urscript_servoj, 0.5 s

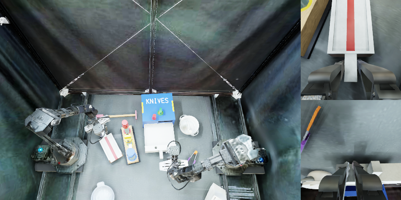R joints 21 15 26 -37 64 129, -13 -118 53, 56 6 -82, -8 100 2, 4. L joints 61 4 51 -35 57 145, 129 283 28, -45 -32 -83, -52 85 -4, 22. Camera -223 13 1228, 44 -1 -90, 1 -100 2
servoj([0.3595, 0.2641, 0.4572, -0.6530, 1.1089, 2.2549]) # right
rq_move(237) # right
servoj([1.0685, 0.0670, 0.8866, -0.6161, 0.9870, 2.5272]) # left
rq_move(163) # left

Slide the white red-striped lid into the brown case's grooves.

servoj([0.3515, 0.2653, 0.4620, -0.6578, 1.1143, 2.2569]) # right
rq_move(240) # right
servoj([1.0715, 0.0885, 0.9124, -0.6172, 0.9843, 2.5461]) # left
rq_move(255) # left
